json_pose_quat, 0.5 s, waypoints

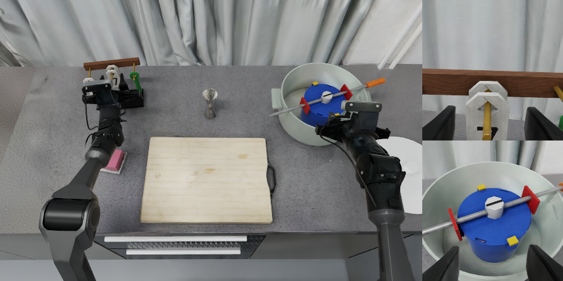R 421 -326 235, 86 -7 -50, -7 -100 1, 52. L 609 306 164, 99 13 -7, 13 -99 0, 50. Camera 3 -2 870, 48 1 -87, 0 -100 -1
{"right": {"position": [0.421, -0.326, 0.235], "rotation": [0.021, 0.865, -0.031, 0.500], "gripper": 0.052}, "left": {"position": [0.609, 0.306, 0.164], "rotation": [0.045, -0.731, -0.045, -0.680], "gripper": 0.050}}

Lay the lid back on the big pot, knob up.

{"right": {"rotation": [0.022, 0.866, -0.031, 0.499]}, "left": {"position": [0.584, 0.303, 0.133], "rotation": [0.049, -0.731, -0.046, -0.679]}}
